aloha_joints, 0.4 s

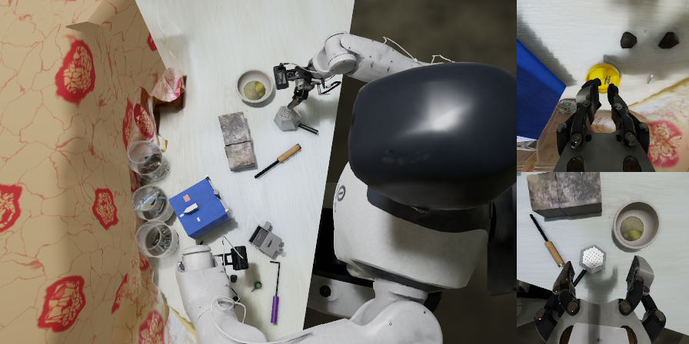R joints -125 -54 129 -129 -37 -21 65, 294 -394 143, 54 20 -82, 35 -94 1, 100. L joints -20 -66 55 -87 98 -36 17, 418 211 63, 0 0 -100, -36 93 0, 12. Camera 269 191 1206, 6 -27 -96, -98 -20 0
[-0.344, -1.148, 0.952, -1.513, 1.702, -0.636, 0.297, 0.10, -2.174, -0.941, 2.255, -2.244, -0.649, -0.374, 1.140, 0.83]

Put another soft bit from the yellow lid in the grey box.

[-0.353, -1.160, 0.998, -1.464, 1.804, -0.555, 0.399, 0.09, -2.174, -0.941, 2.255, -2.244, -0.649, -0.374, 1.140, 0.83]
